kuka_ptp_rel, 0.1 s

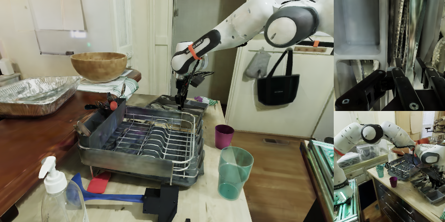R joints -11 58 -15 -71 16 127 -28, 696 -273 38, -1 0 -100, 2 100 0, 23. Camera 385 621 465, 37 -82 -44, -91 -42 3

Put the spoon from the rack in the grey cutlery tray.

PTP_REL {A1 0.07, A2 -0.55, A3 -0.04, A4 -0.32, A5 -0.03, A6 -0.24, A7 0.13}
GRIP(22.4)
